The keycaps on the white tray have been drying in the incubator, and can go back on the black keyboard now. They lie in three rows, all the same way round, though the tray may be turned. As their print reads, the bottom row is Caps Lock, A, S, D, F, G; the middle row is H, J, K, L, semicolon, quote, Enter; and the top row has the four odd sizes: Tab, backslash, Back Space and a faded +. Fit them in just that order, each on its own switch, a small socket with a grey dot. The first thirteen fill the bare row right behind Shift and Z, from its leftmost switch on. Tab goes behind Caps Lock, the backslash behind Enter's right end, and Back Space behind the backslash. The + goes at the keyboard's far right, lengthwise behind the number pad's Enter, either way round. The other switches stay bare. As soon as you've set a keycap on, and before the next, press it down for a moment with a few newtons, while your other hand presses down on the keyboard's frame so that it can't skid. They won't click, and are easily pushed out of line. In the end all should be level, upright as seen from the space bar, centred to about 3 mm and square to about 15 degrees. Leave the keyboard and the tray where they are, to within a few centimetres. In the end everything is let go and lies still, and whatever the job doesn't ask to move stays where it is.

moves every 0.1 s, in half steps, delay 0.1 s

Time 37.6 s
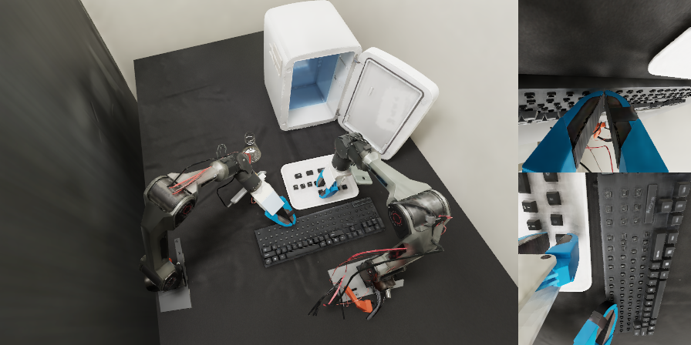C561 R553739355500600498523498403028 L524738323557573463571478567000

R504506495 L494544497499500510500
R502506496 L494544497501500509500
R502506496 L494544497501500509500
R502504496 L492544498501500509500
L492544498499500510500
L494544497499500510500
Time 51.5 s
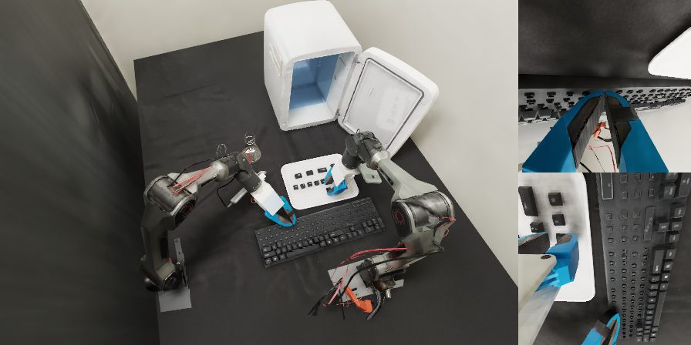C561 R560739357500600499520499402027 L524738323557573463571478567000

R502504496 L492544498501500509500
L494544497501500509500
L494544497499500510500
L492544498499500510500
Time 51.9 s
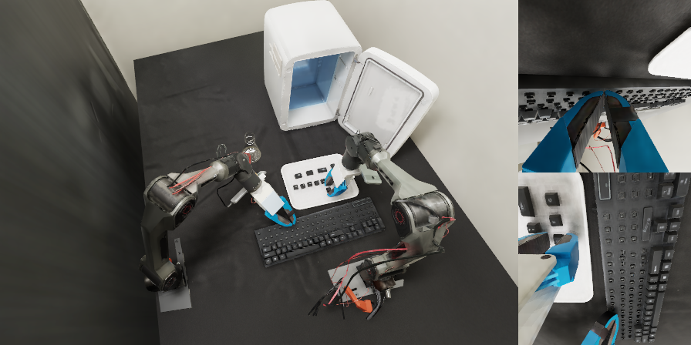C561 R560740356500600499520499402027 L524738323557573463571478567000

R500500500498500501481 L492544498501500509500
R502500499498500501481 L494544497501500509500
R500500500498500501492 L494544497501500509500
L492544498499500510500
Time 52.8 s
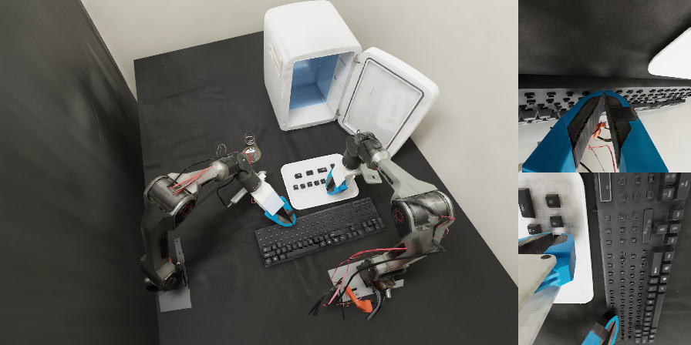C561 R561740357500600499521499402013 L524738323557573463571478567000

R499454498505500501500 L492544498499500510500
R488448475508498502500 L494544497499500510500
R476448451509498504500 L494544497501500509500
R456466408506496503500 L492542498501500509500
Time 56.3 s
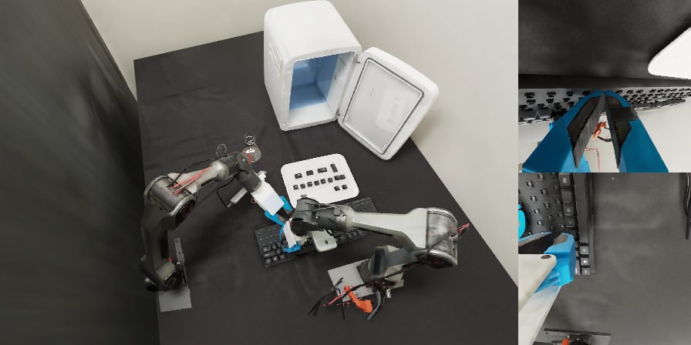C561 R517736305497600501529502404013 L524738323557573463571478567000

R502506499 L492544498499500510500
R503506498 L492544498499500510500
R503506498 L492544498501500509500
R503504498 L494542497501500509500
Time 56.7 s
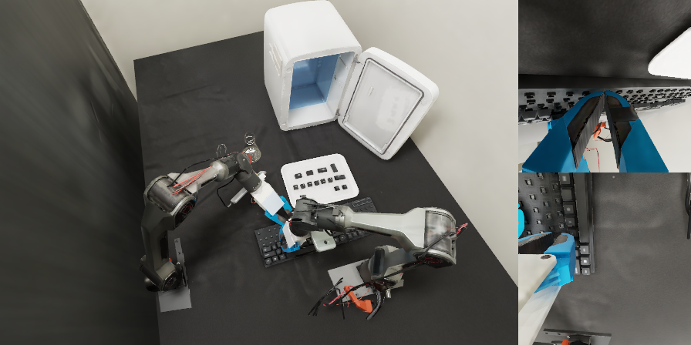C561 R517736305497600501530502404013 L524738323557573463571478567000

R503504498 L494544497501500509500
L492544498499500510500
L492544498499500510500
R503502498 L494544497501500509500
R503504498501500502500 L494544497501500509500
R503504498 L492544498501500509500
R503502498 L492544498499500510500
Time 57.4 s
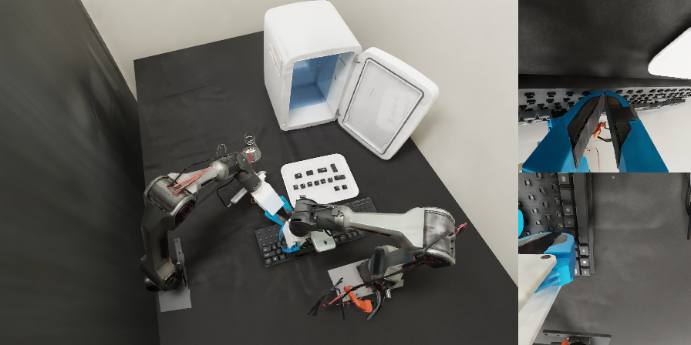C561 R517737305498600501529501404013 L524738323557573463571478567000

L494544497499500510500
L492544498501500509500
L492544498501500509500
L494544497501500509500
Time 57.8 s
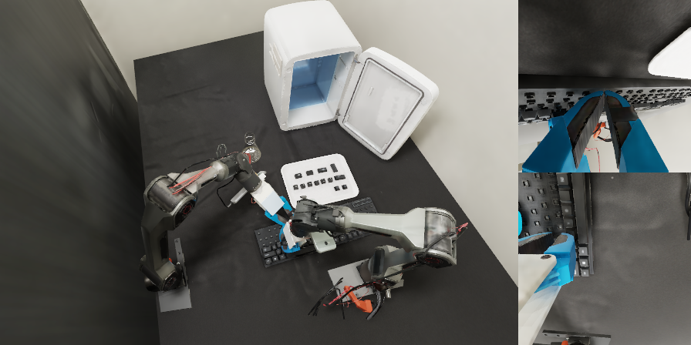C561 R517737305497600501529502404013 L524738323557573463571478567000

L492544498499500510500
L492544498499500510500
L494544497501500509500
R498500501500500500514 L494544497501500509500
R498500501500500500506 L492544498501500509500
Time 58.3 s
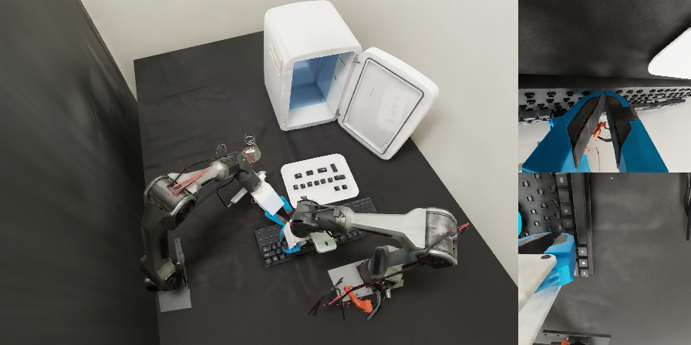C561 R517736305497600501529502404018 L524738323557573463571478567000

L492544498499500510500
L492544498499500510500
L492544498499498510500
L494544497501500509500
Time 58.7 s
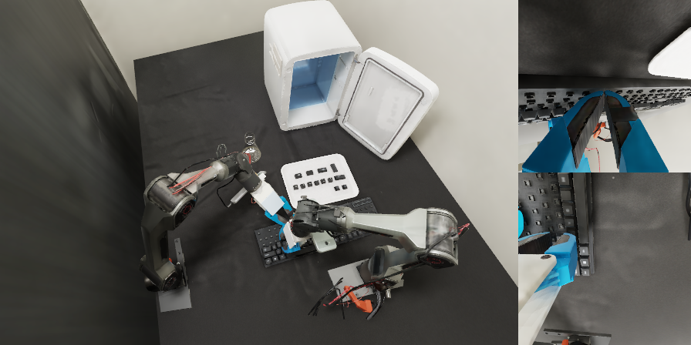C561 R517736305497600502529502404019 L524738323557573463571478567000

L492544498501500509500
R502496499497500495500 L492544498501500509500
R500490500494500490500 L492544498499500510500
R499490498495500491500 L492544498499500510500
R499490498 L494544497501500509500
R500494500 L494544497501500509500
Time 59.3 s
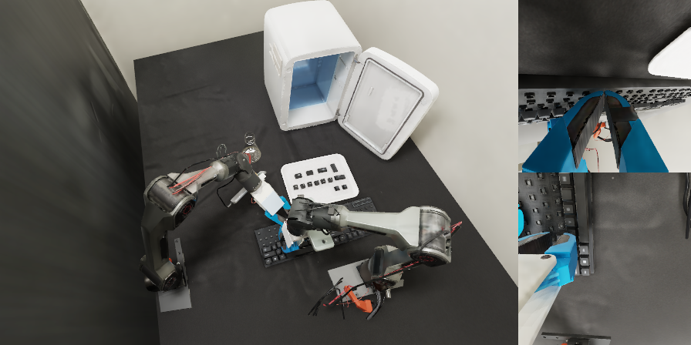C561 R517736305501600500530500404019 L524738323557573463571478567000

R500496500 L492544498501500509500
R498496501 L492544498499500510500
R498494501 L492544498499500510500
R498496501 L492544498499500510500
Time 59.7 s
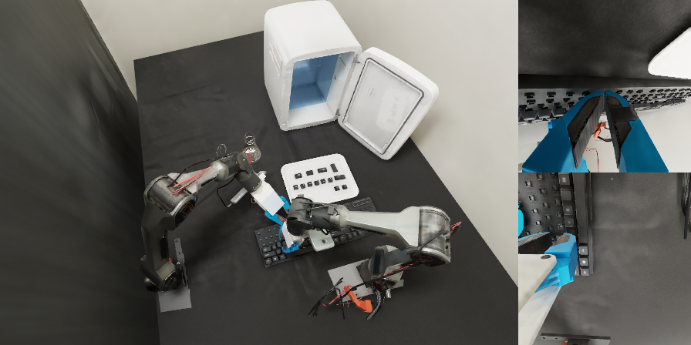C561 R517736305501600500530499405019 L524738323557573463571478567000

L494544497501500509500
L494544497501500509500
L492544498501500509500
R504500502508500502487 L492544498501500509500
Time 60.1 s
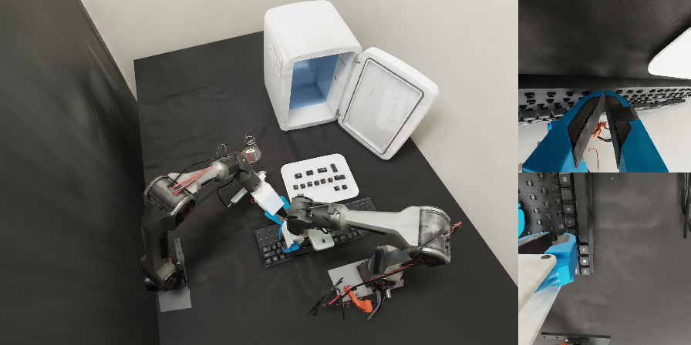C561 R517735305501600499530499405019 L524738323557573463571478567000

R508502507515500503487 L494544497499500510500
R508508507514500504500 L494544497499500510500
R504514507511500503500 L492544498499500510500
R501512506506500503500 L492544498501500509500
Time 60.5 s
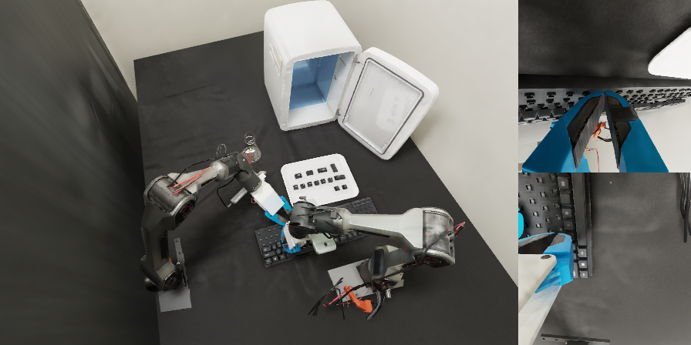C561 R518736305501600503530503405004 L524738323557573463571478567000

R499512505 L494544497501500509500
R500512504 L494544497501500509500
R500510504 L492544498499500510500
R500508504 L492544498499500510500
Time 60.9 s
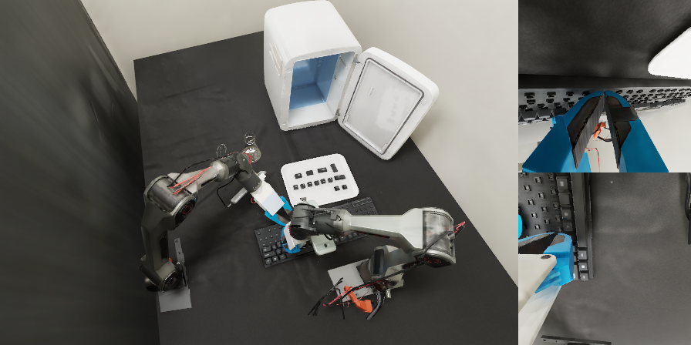C561 R518737305500600504529504404004 L524738323557573463571478567000

R500506504 L494542497501500509500
R500506504 L494544497501500509500
R500506504 L492544498501500509500
R499506503 L492544498501500509500
R499506503 L492544498499500510500
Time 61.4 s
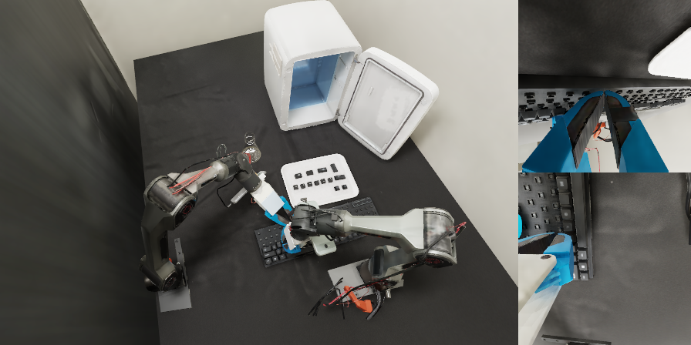C561 R518737305500600505529505404003 L524738323557573463571478567000

R499506503 L492544498499500510500
R500506504 L492544498499500510500
R501490502496498500525 L494544497501500509500
R500474500488498503525 L492544498501500509500
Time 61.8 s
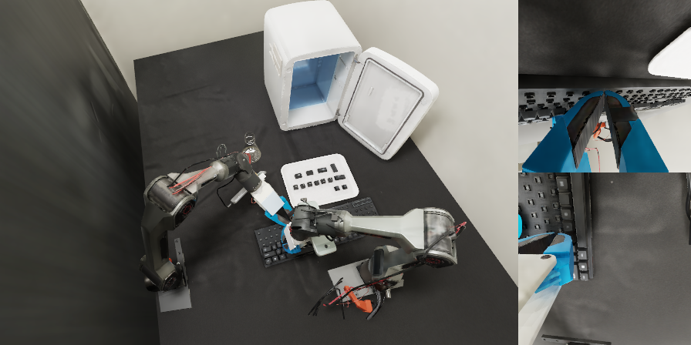C561 R518737306499600506529506404014 L524738323557573463571478567000

R527466494491498505514 L492544498501500509500
R550462483493498508500 L494544497501500509500
R587470503500500507500 L492544498499500510500
R619486521503500505500 L492544498499500510500
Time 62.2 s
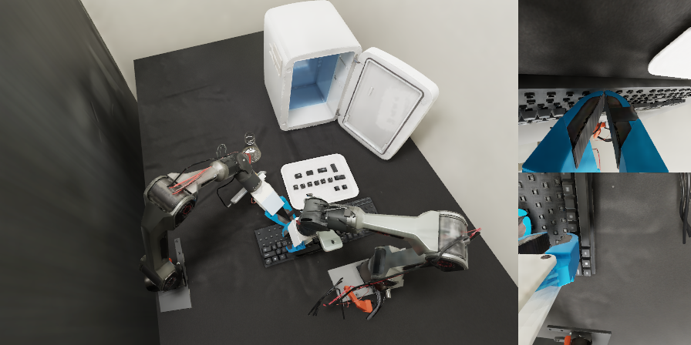C561 R523732307493600503529505404028 L524738323557573463571478567000

R619496554503498501500 L494544497499500510500
R605500578502498496500 L494544497501500509500
R586498596501496495500 L492542498501500509500
R575496605499496494500 L492544498501500509500
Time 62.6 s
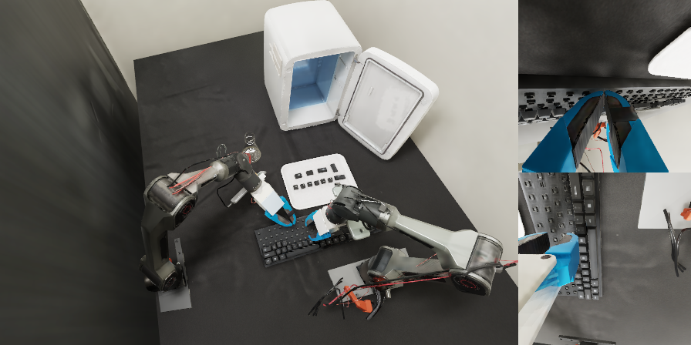C561 R542731319495600506527507404028 L524738323557573463571478567000

R570496609497496495500 L494542497501500509500
R566494614495496496500 L492542498499500510500
R565494615496496498500 L492542498499498510500
R564494618 L494542497501500509500
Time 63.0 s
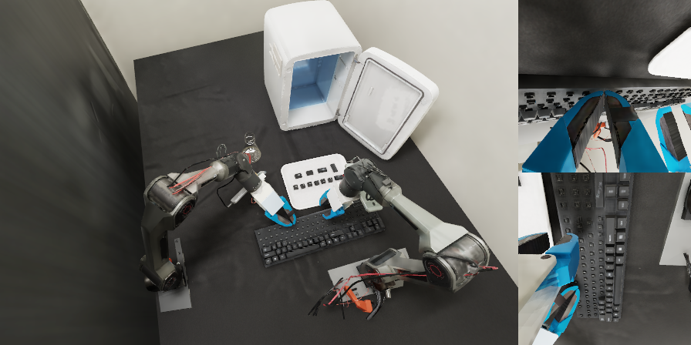C561 R555732338499600504528504404028 L524738323557573463571478567000

R558498603497496499500 L494542497501500509500
R549502592 L492542498501500509500
R533508564496498500500 L492542498501500509500
R522514545 L494542497501500509500
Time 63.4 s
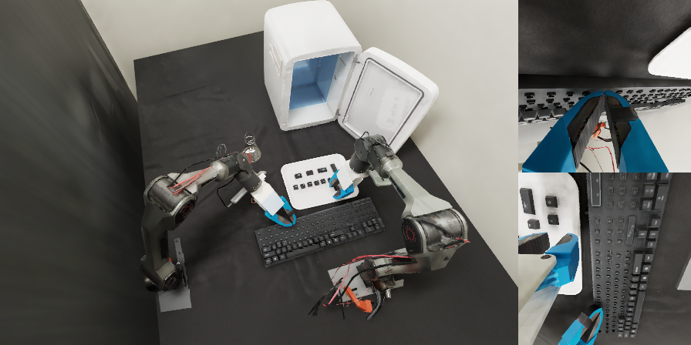C561 R565733354500600502529502404028 L524738323557573463571478567000

R507508524 L492542498501500509500
R500502512 L492542498501500509500
R495496507 L492542498499500510500
R495494507 L492542498499500510500
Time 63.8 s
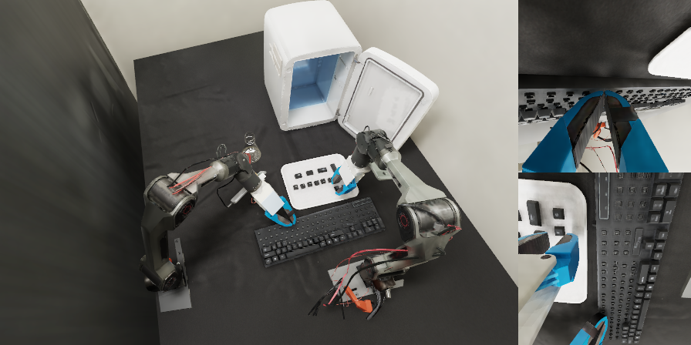C561 R566735356501600500529500404028 L524738323557573463571478567000

R494494506 L494540497501500509500
R495494507 L494542497501500509500
R496494505 L492542498501500509500
R497496502 L492542498501500509500
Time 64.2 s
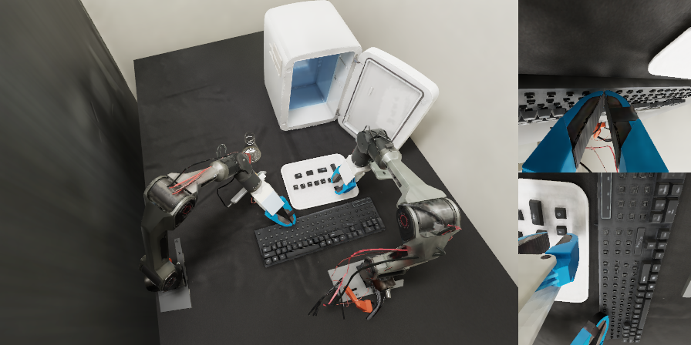C561 R566734357500600501529501404028 L524738323557573463571478567000

L492542498501500509500
L494542497501500509500
L492542498499500510500
L492542498499500510500
R505508501497500499500 L494542497501500509500
R510516501 L494542497501500509500
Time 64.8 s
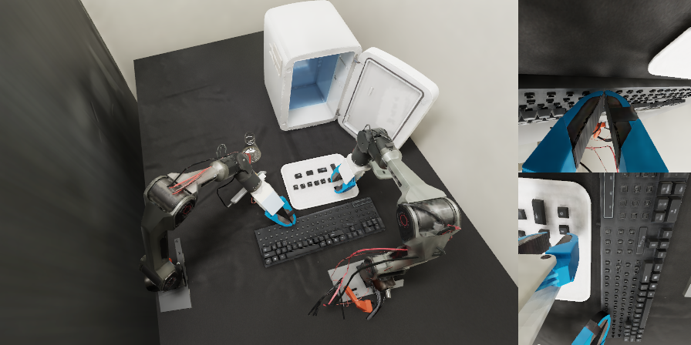C561 R566734358499600501529501404028 L524738323557573463571478567000

R513520502 L492542498501500509500
R513518502 L492542498501500509500
R509516499 L492542498501500509500
R507518496497498499500 L492542498499500510500
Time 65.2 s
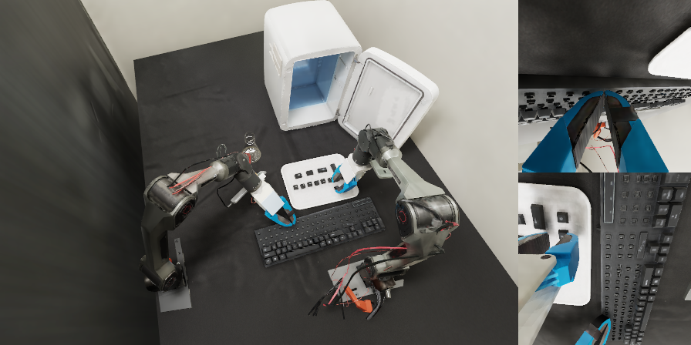C561 R567736359500600500529500404028 L524738323557573463571478567000

R506522494 L494542497499500510500
R508524493495500499500 L494542497501500509500
R506520494 L492542498501500509500
R505514493 L492542498501500509500
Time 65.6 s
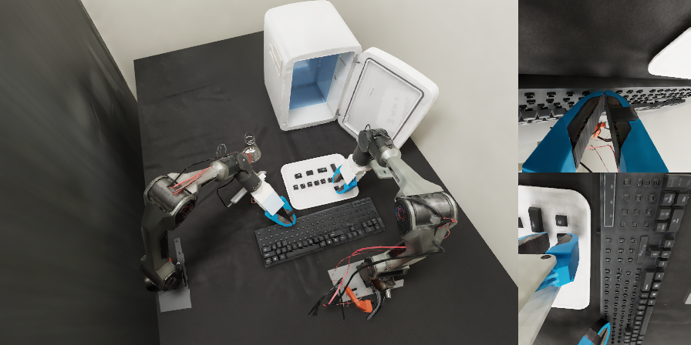C561 R568739359500600498529499404028 L524738323557573463571478567000

R504508495 L492542498501500509500
R504506495 L492542498501500509500
R503506494 L492542498501500509500
R501506495 L492544498499500510500
R501506495 L492544498499500510500
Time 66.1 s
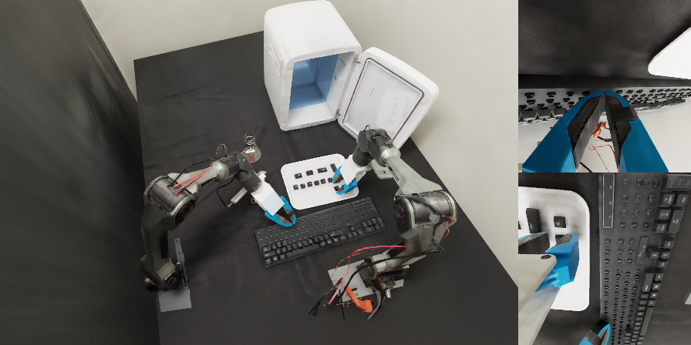C561 R568739358500600498529498404028 L524738323557573463571478567000

R502504496 L492542498501500509500
L494542497501500509500
L494544497501500509500
L492544498499500510500
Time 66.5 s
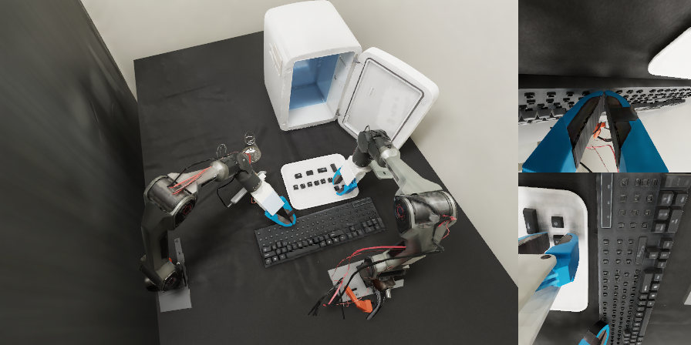C561 R568740358500600498529498404028 L524738323557573463571478567000

L492544498501500509500
R500500500500500500481 L492544498501500509500
R500500500500500500481 L492544498501500509500
R500500500500500500490 L492544498499500510500
L492544498499500510500
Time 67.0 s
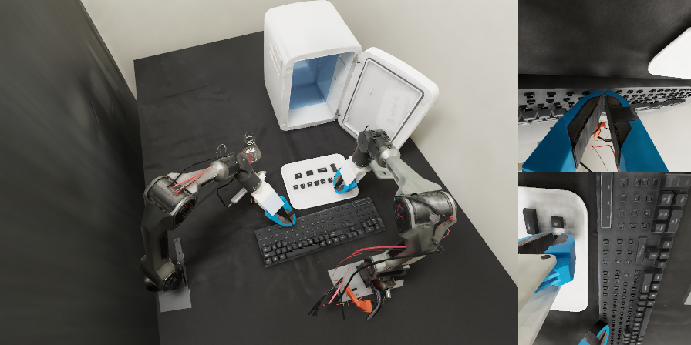C561 R568740358500600498529498404013 L524738323557573463571478567000

L494544497501500509500
L494544497501500509500
R500500500500500500506 L492544498501500509500
L492544498499500510500
R500478500503500501500 L492544498499500510500
R500456500505500501500 L492544498501500509500
R485448479508500502500 L492544498501500509500
R470446457510500501500 L492544498501500509500
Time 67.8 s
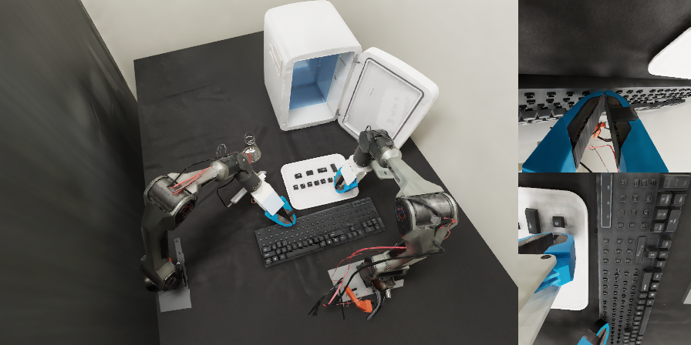C561 R569736358500600500529500404013 L524738323557573463571478567000

R443464418506500503500 L492544498499500510500
R425484382 L492544498499500510500
R416494364499500503500 L494544497501500509500
R415496362500502504500 L492544498501500509500
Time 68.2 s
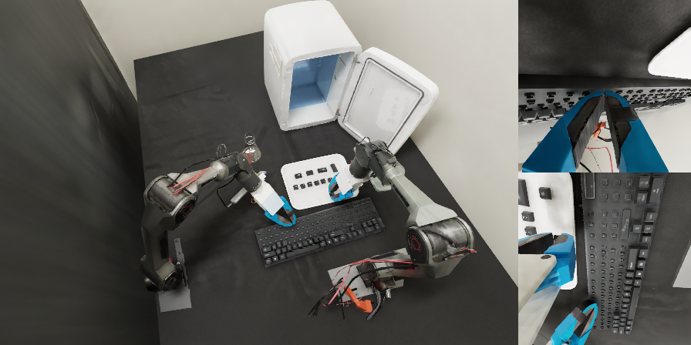C561 R557732342498600504530504405013 L524738323557573463571478567000

R417496365501502506500 L492544498501500509500
R419496369502504508500 L492544498499500510500
R416496375500504507500 L492544498499500510500
R411496383498504504500 L494544497501500509500
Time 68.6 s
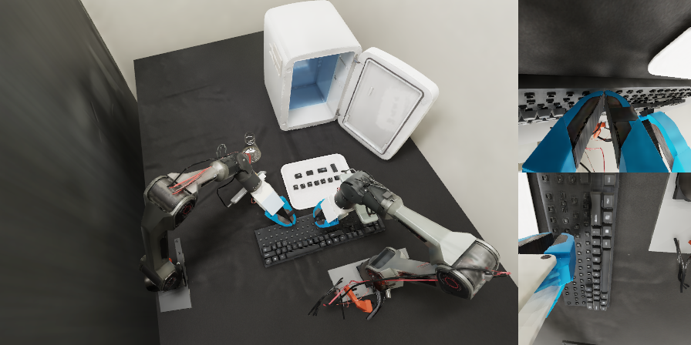C561 R542732319493600504531506405013 L524738323557573463571478567000

R406498418496504500500 L492544498501500509500
R403500452495504496500 L492544498501500509500
R419502484 L492544498499500510500
R440504496 L492544498499500510500
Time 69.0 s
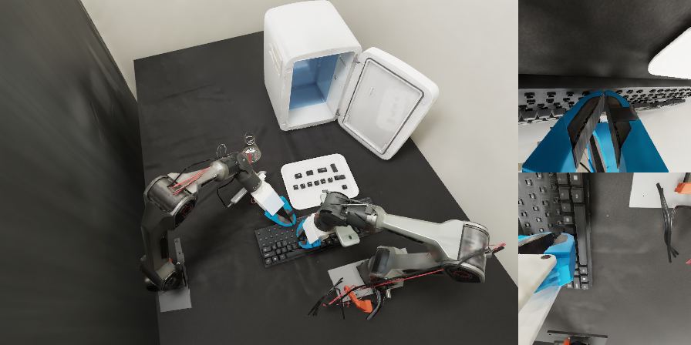C561 R528733307496600500530501405013 L524738323557573463571478567000

R466502501 L494544497499500510500
R478498506 L492544498501500509500
R485494506 L492544498501500509500
R486492508 L494544497501500509500
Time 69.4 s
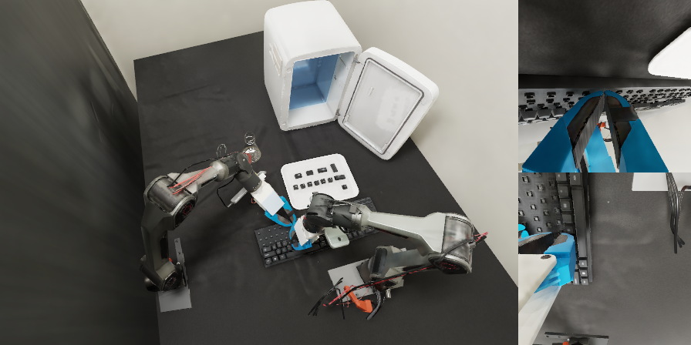C561 R525734306497600499530500404013 L524738323557573463571478567000

R488490507 L492544498499500510500
R488492507 L492544498499500510500
R490492506 L494544497501500509500
R493496504 L494544497501500509500
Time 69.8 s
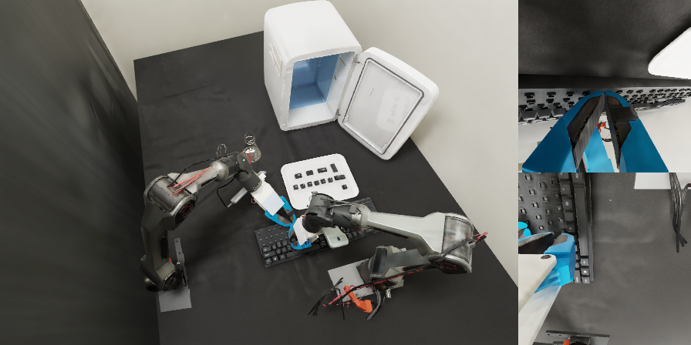C561 R524733307496600501530502405013 L524738323557573463571478567000

R497498502 L492544498501500509500
L492544498499500510500
L492544498499500510500
L492544498499500510500
R497504499499500498500 L494544497501500509500
R494510497 L494544497501500509500
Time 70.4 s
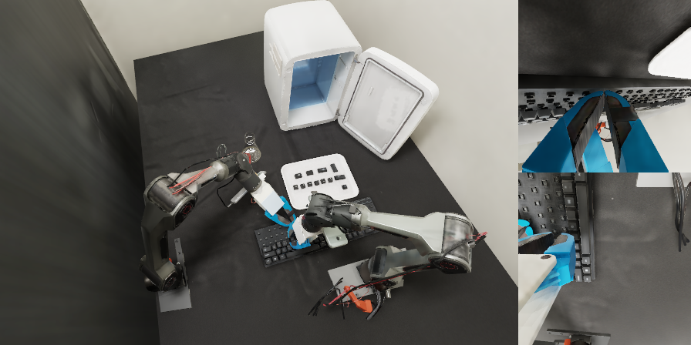C561 R523733307496600501530502405013 L524738323557573463571478567000

R491514496498500497500 L492544498501500509500
R494510497 L492544498499500510500
R495510499 L492544498499500510500
R494510497499500498500 L494544497501500509500
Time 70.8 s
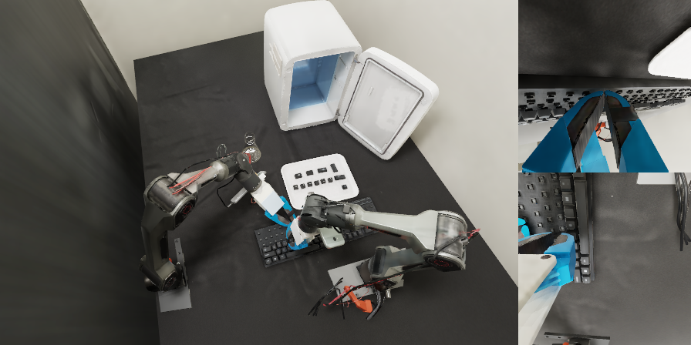C561 R522735307498600500530501405013 L524738323557573463571478567000

R496508498 L492544498501500509500
R499504498 L492544498501500509500
L492544498499500510500
L492544498499500510500
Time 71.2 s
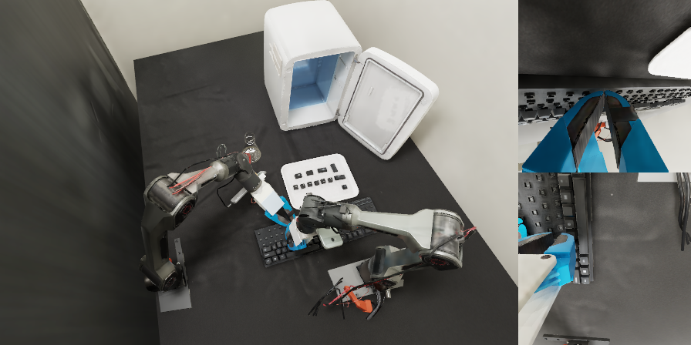C561 R522736307499600500530500405013 L524738323557573463571478567000

L492544498501500509500
L492544498501500509500
L492544498501500509500
L492544498499500510500
R500500500500500500514 L492544498499500510500
R500500500500502500506 L494544497501500509500
L494542497501500509500
L492544498501500509500
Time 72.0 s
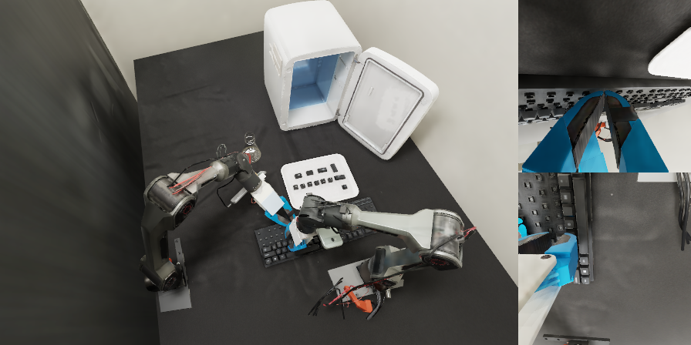C561 R522736307498600500529500404019 L524738323557573463571478567000

L492544498499500510500
L492544498499500510500
L492542498501500509500
R500496500500500496500 L494542497501500509500
R500490500498500492500 L492544498501500509500
R500492500499500494500 L492544498499500510500
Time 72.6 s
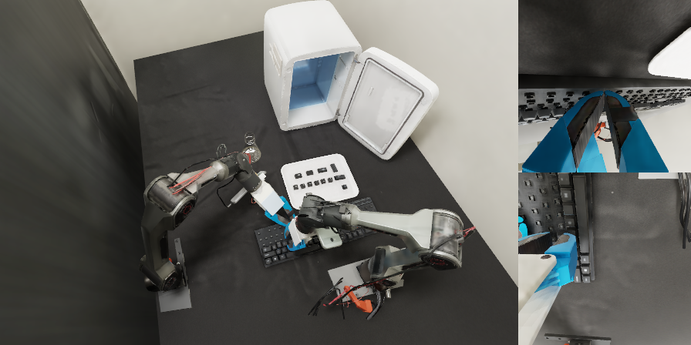C561 R520735307498600500529500404019 L524738323557573463571478567000

R508498498499500494500 L492544498499500510500
R511502496 L492542498501500509500
R511502498 L492542498501500509500
R509502499 L492544498501500509500
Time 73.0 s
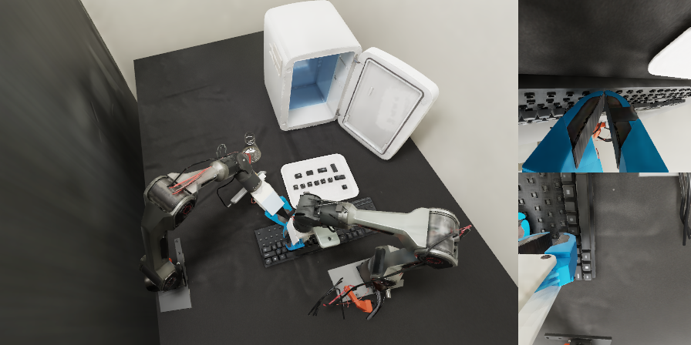C561 R520735307500600500529500404019 L524738323557573463571478567000

R508502498 L492544498499500510500
R508500498 L494544497499500510500
R504500500 L492542498501500509500
L492542498501500509500
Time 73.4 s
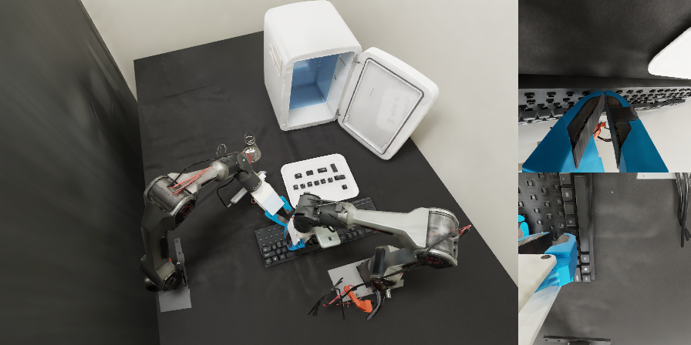C561 R521735307501600499529499404019 L524738323557573463571478567000

L492544498501500509500
L492544498499500510500
R504502502506500503487 L492544498499500510500
R508502507515498505487 L492542498501500509500
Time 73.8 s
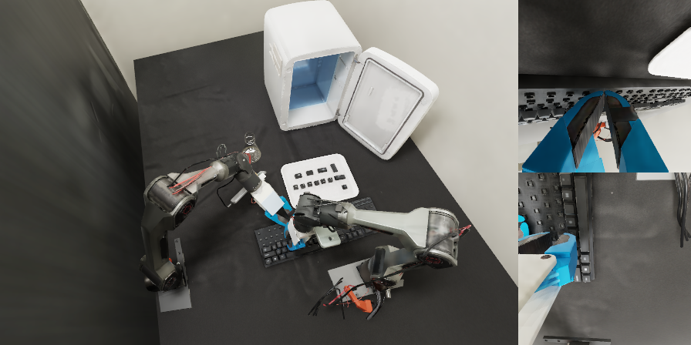C561 R521735307501600500529500404011 L524738323557573463571478567000

R506508506512500505500 L494542497501500509500
R502514503507500505500 L494544497501500509500
R498514501 L492544498499500510500
R498514501 L492544498501500509500
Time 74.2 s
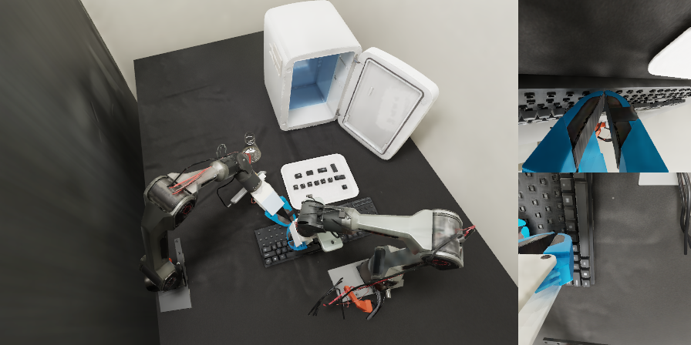C561 R523737307501600505530505405003 L524738323557573463571478567000

R498512501 L494544497501500509500
R500510500 L492544498501500509500
R500508500 L492544498499500510500
R500506500 L492544498499500510500
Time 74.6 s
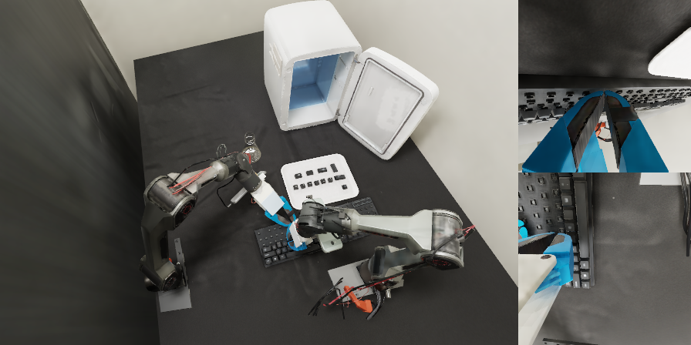C561 R523737308500600505530505405003 L524738323557573463571478567000

R500506500 L492544498501500509500
R500506500 L494544497501500509500
R500506500 L492544498501500509500
R500506500 L492544498499500510500
R500506500 L492544498499500510500
R500506500 L492544498499500510500
